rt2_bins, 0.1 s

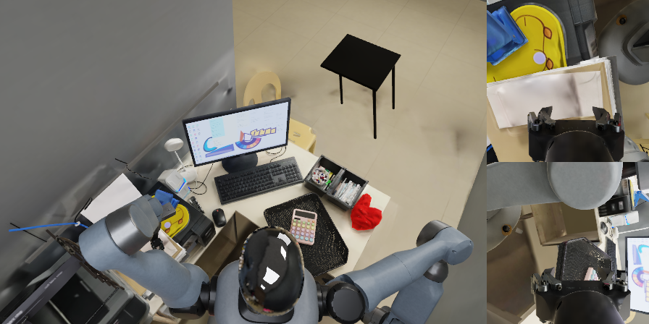R 104 -261 108, 55 64 -54, 45 32 84, 80. L 197 420 238, -11 17 -98, -76 -65 -3, 76. Camera -118 44 1400, 52 3 -85, 5 -100 -1

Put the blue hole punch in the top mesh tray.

0 128 128 128 128 128 128 57 160 128 131 102 99 156 67
